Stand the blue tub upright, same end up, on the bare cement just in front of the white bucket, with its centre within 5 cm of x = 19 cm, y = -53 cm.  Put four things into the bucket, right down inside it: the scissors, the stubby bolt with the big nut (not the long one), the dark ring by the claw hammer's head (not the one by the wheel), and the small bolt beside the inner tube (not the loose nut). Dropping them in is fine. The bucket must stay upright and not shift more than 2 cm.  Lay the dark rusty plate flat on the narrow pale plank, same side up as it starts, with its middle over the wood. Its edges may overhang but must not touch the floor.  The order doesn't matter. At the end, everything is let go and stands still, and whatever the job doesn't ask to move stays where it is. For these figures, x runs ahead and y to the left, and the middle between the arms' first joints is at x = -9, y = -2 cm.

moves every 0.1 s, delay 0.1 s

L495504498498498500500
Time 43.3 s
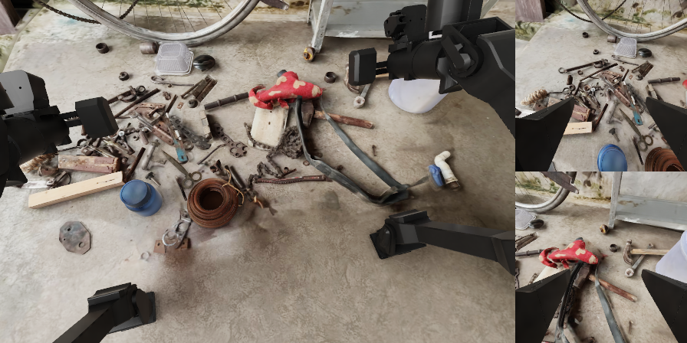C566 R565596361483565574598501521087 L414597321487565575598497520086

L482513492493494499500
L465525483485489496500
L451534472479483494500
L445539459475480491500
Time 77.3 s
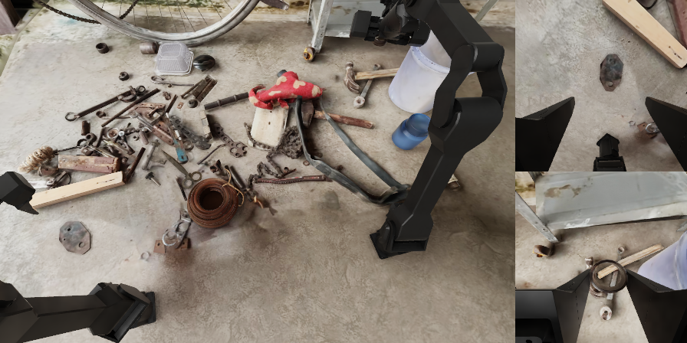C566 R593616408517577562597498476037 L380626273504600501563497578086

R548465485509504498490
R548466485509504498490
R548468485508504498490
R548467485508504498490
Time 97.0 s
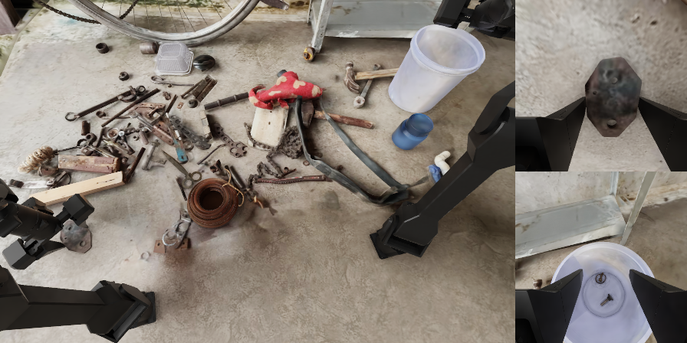C566 R636600398526569568593500464056 L383664276504600500567497574058

L500495500
L500489499
L500473500
L500461501
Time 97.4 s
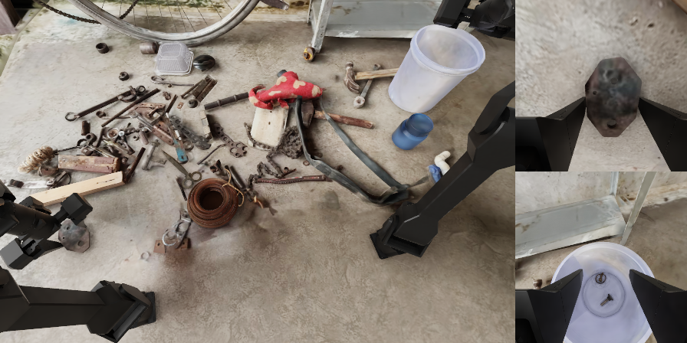C566 R636600398526569568593500464056 L382661276504600500567497574058

L499473501
L500491501
hold
hold
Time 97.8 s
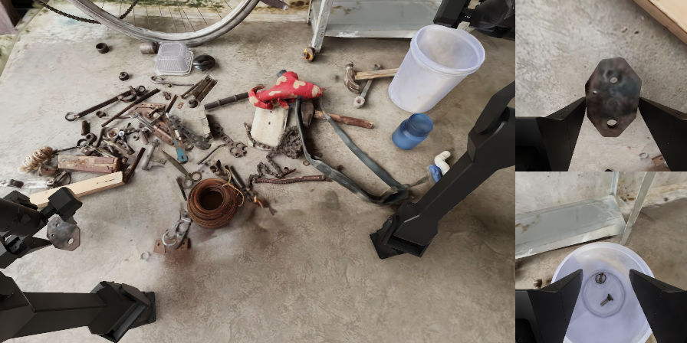C566 R636600398526569568593500464056 L383653276504600500567497574058

hold
L499499501501499500490
L497499504500496500490
L496499508500492500490
L493499513500488500490
L493499516500484500490
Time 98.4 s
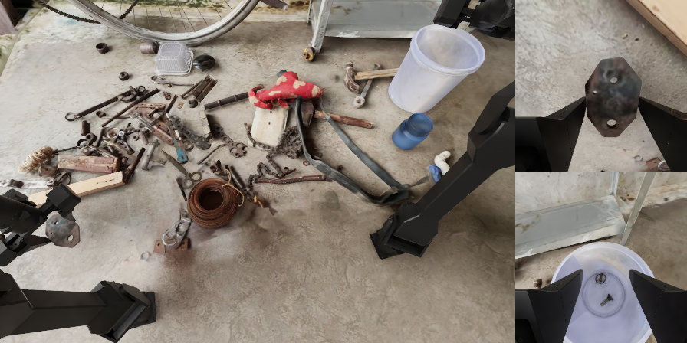C566 R636600398526569568593500464056 L381653278504600500561497579058

L491500519500482500490
L491500521500480500490
L490500524501478500490
L491501525501476500490
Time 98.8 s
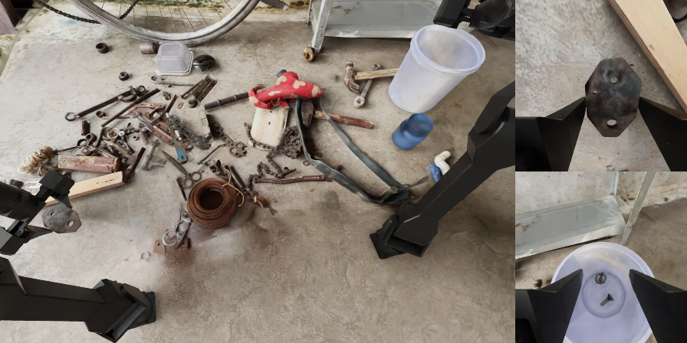C566 R636600398526569568593500464056 L378653286503600500539498592058

L492503526500476500490
L493504526500476500490
L494505525500477500490
L494504523500478500490
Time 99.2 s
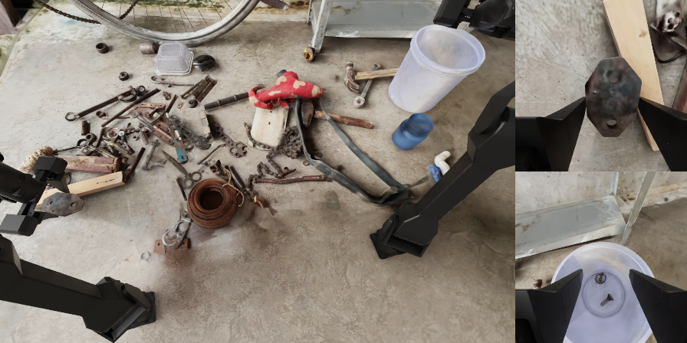C566 R636600398526569568593500464056 L374655296502600501507499600058

L495504521500480500490
L497504519500482500490
L498504516500486500490
L498503511500490500490
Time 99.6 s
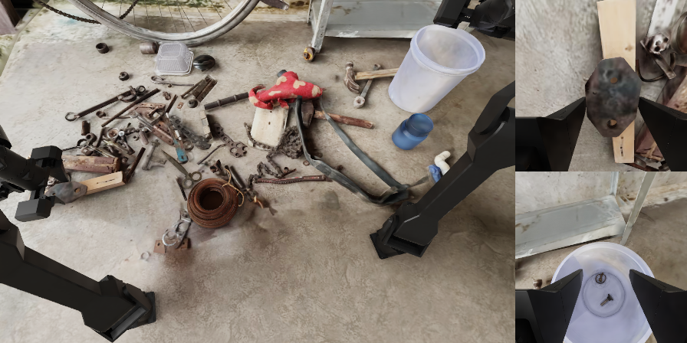C566 R636600398526569568593500464056 L372657305502600501481500598058

L499502507500494499490
L499500503500497500490
hold
hold
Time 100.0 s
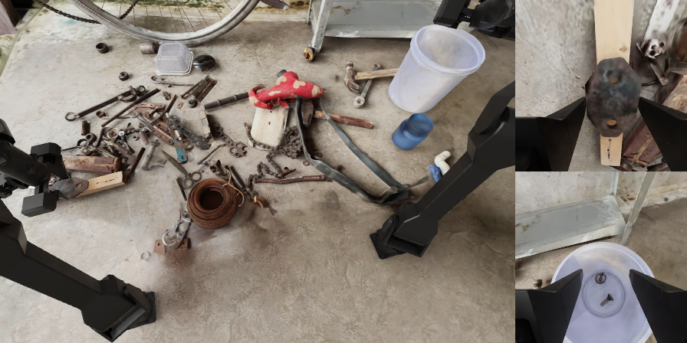C566 R636600398526569568593500464056 L372657307502600500473500596058

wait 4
L500503500
L500506500
L501504500
L500502500
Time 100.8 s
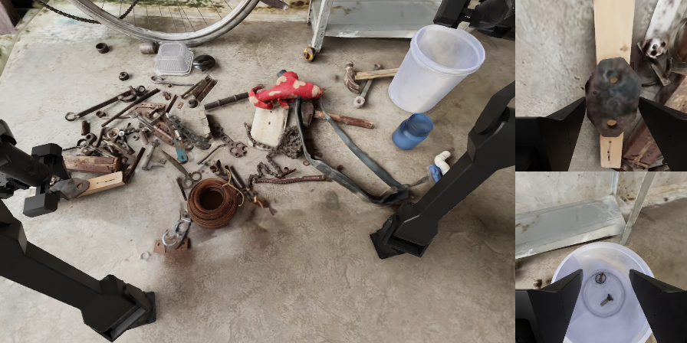C566 R636600398526569568593500464056 L372658307501600500473500596058

L500501500500500500519
L500500500500500500519
L501500500500500500518
hold
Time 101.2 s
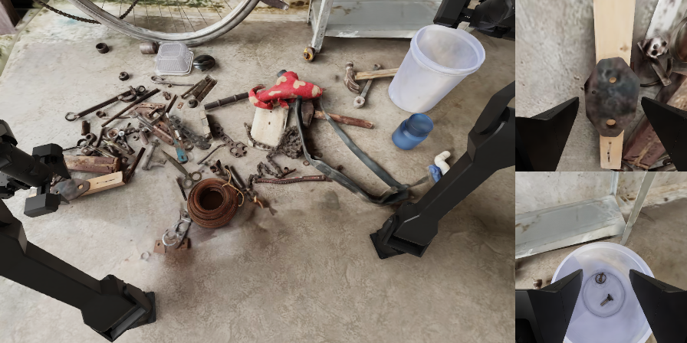C566 R636600398526569568593500464056 L372659307501600501473500596076

L500488500
L500476500
L507469501500502500500
L515469502500504500500
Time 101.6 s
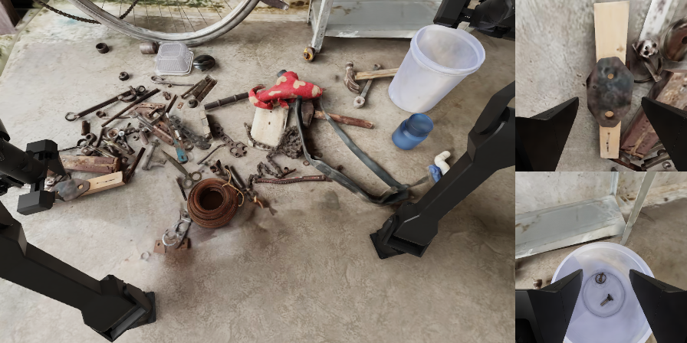C566 R636600398526569568593500464056 L372653307501600501474500596076

L511482502500503500500
L504493500
hold
hold
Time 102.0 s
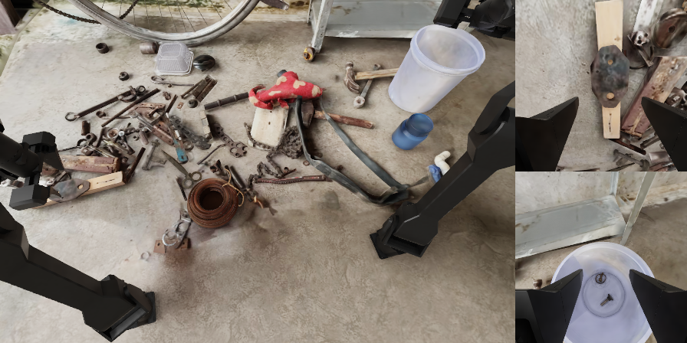C566 R636600398526569568593500464056 L375646308501600501477500597076

hold
L504501503500502500500
L514503509500506499500
L529505517500511499500
L544507524500516500500
L558508526500521500500
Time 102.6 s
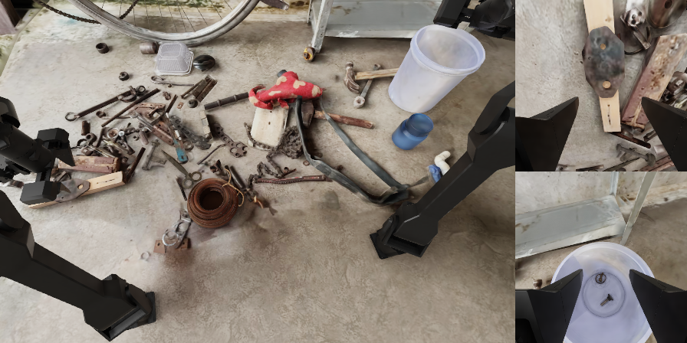C566 R636600398526569568593500464056 L383648312502600500487500599076

L567509525500524500500
L575510521500527500500
L580511515500528500500
L582511506500528500500
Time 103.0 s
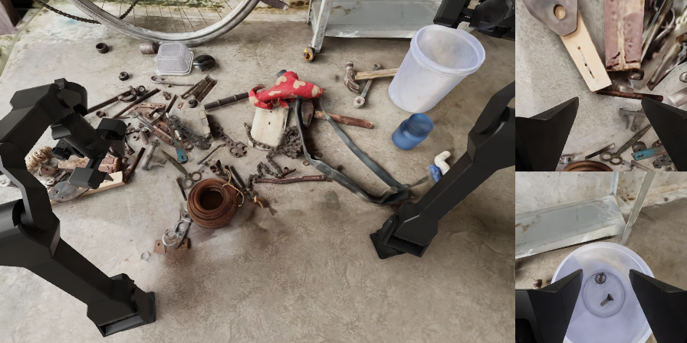C566 R636600398526569568593500464056 L411651321502600500521500598076

L578511499500527500500
L572510493500526500500
L563509489500523500500
L552508487500519500500
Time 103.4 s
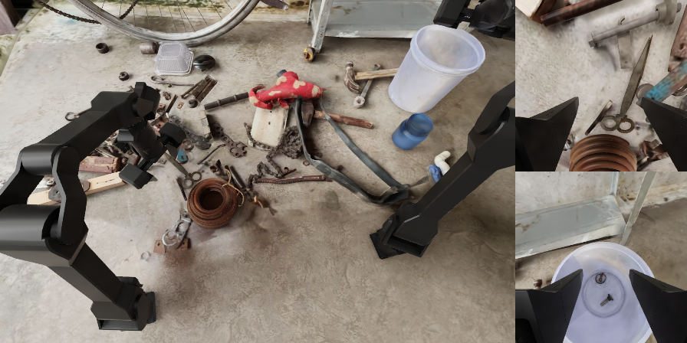C566 R636600398526569568593500464056 L441656320502600499555500584076

L538506488500514500500
L522504492500508500500
L508501497500503500500
hold
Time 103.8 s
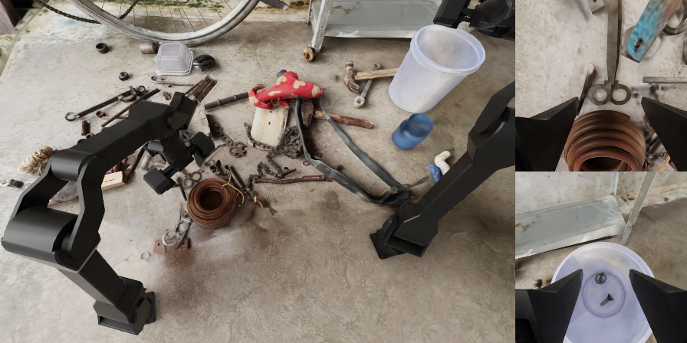C566 R636600398526569568593500464056 L454658317502600499568500573076

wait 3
L500502500
L501504500501501500500
L501505499
L501504499500502500500
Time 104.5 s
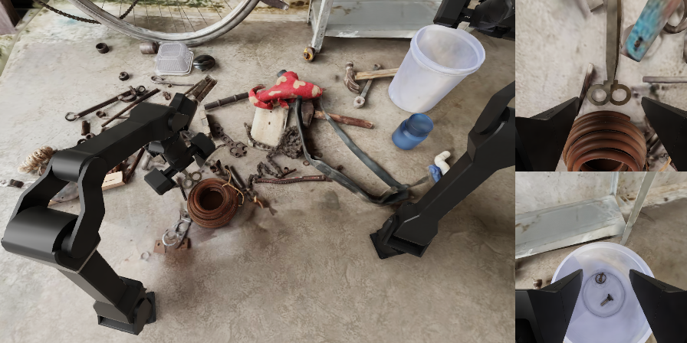C566 R636600398526569568593500464056 L454658317502600499569499573076

L501505499
L501505499
L501505499500501500500
L500506499499502500500
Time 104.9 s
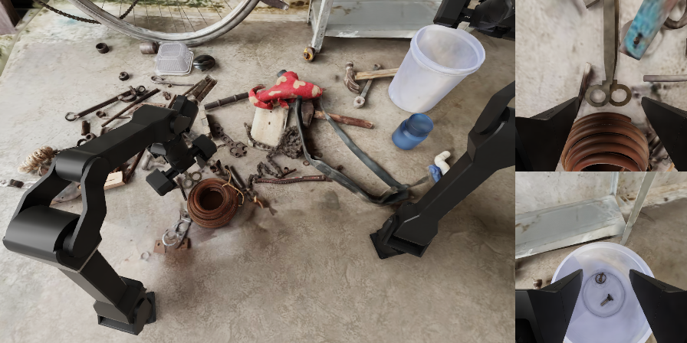C566 R636600398526569568593500464056 L455660316502600500570499571076

L501505499
L501504500
L500505500
L500506499
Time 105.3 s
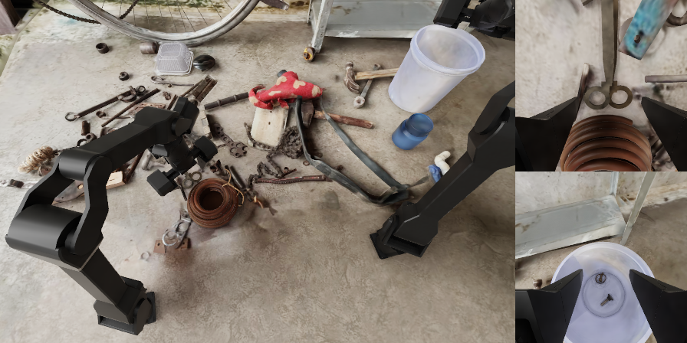C566 R636600398526569568593500464056 L455661316502600499571499570076

L500505499
L500505499
L500506499
L499505500
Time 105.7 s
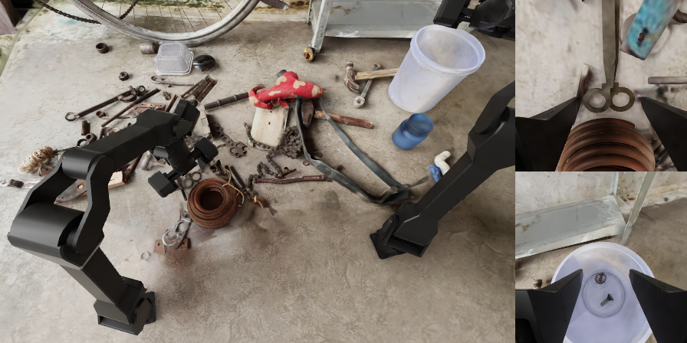C566 R636600398526569568593500464056 L455663316502600499571499570076

L499505500
L500505499
L500500500
L500500500
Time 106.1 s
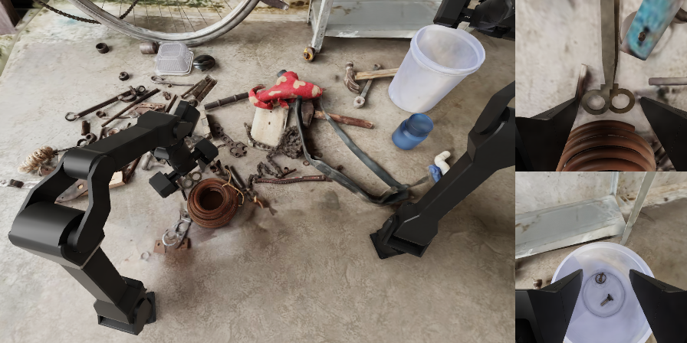C566 R636600398526569568593500464056 L455664316502600500571498570075

hold
hold
hold
hold
L500501500501500500460
